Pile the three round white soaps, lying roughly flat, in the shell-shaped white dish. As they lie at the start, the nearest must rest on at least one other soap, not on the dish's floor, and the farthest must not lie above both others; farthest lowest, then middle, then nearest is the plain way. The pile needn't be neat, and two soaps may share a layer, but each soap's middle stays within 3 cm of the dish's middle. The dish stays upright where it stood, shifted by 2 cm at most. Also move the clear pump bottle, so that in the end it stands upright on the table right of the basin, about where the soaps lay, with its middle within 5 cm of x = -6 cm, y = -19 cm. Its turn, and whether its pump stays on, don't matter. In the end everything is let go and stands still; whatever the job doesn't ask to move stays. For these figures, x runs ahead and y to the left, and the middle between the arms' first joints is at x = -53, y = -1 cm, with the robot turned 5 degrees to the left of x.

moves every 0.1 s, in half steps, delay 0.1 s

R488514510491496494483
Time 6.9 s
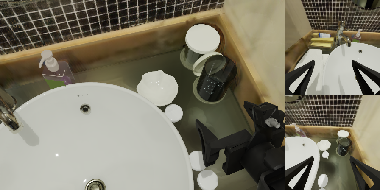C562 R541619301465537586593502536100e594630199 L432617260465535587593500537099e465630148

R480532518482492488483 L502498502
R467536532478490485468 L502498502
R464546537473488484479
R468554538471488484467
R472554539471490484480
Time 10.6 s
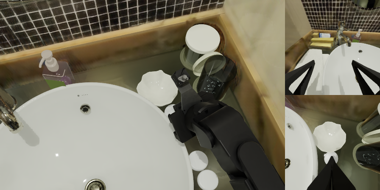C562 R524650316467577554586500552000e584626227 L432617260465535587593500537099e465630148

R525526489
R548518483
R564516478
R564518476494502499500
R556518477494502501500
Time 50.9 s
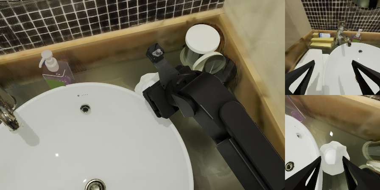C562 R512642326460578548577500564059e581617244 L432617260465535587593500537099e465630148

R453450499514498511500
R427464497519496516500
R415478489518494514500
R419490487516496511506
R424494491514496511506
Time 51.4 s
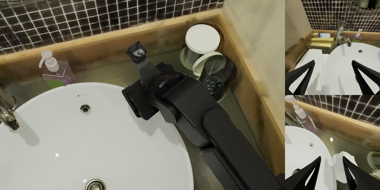C562 R496634325451566557575499566062e574618243 L432617260465535587593500537099e465630148

R431504490510496510500
R430504492512498511500
R428500493514498511500
R426502491512496511500
R434502495511496508500
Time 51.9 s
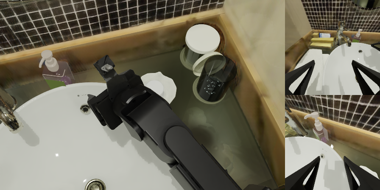C562 R478635322442552563574500568065e565618241 L432617260465535587593500537099e465630148

R455502499507498504500
R466506507505500503505e485482523
R471506514505500503505e488480528
R474508515
R491506514
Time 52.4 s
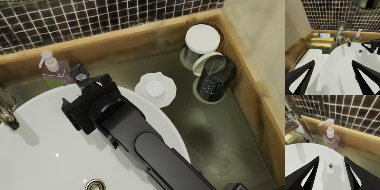C562 R469636323440547565573499569069e559616244 L432617260465535587593500537099e465630148

R489504512
R487502512
R489502516e495482525
R491500516e499480526
R497502514
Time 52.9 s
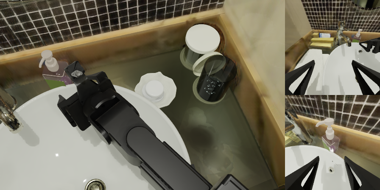C562 R464638324439547564572500569069e556613247 L432617260465535587593500537099e465630148

R508506520
R507508518
R505504515
R502496511
R503494507
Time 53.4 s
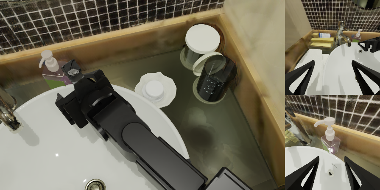C562 R465639326440547565573499568069e555611249 L432617260465535587593500537099e465630148

R503494507
R501494506
R503494507
R503496505
R504498503
R504500503
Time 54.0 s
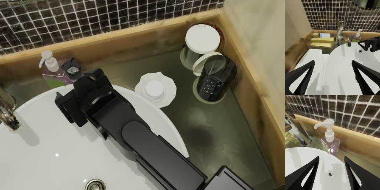C562 R464639327440547564573500568069e554609251 L432617260465535587593500537099e465630148

R504500503
R505500503
R505500503
R505500503
R504500503
R504500503
R504500503
R504500503
R484504517
R465510532
R452514535
R435514517
R438520506494496501500
R451526508494498499500
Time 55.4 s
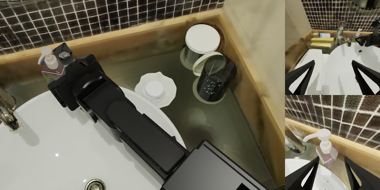C562 R458638336440544566573498568069e547601257 L432617260465535587593500537099e465630148

R473524503495500497471
R486522491493502496470
R500500500500500500484
R500500500500500500500
R505488495507500506500
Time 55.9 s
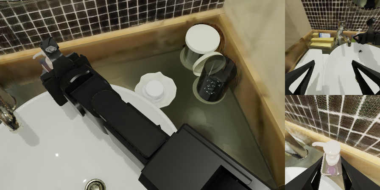C562 R453637338439544566573499568045e540594260 L432617260465535587593500537099e465630148

R504496491
R505494497504500503506e511514494
R507496506
R507498506
R509498506
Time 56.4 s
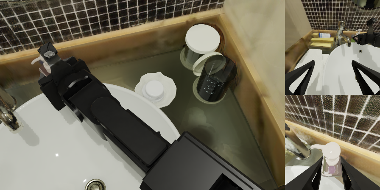C562 R452637336438543565572500569044e541596258 L432617260465535587593500537099e465630148

R509498506502500498490
R507494506
R509470508
R511448508
R512430513
R514428513
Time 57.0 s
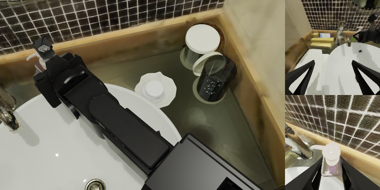C562 R451629335437544564572501570044e543598258 L432617260465535587593500537099e465630148

R524416511504504501490
R535402507504508501490e542506515
R558426498507514504490e555524501
R573466484508516502490
R579490475504518501490
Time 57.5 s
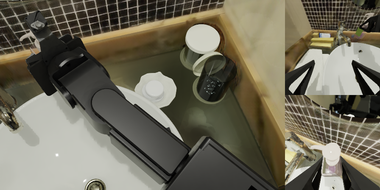C562 R457614333442543569576500564043e549601258 L432617260465535587593500537099e465630148

R581508472500518498490
R584496478504518499490
R582490480506518501490
R580482480506518501490
R579490475504518501490e553524480
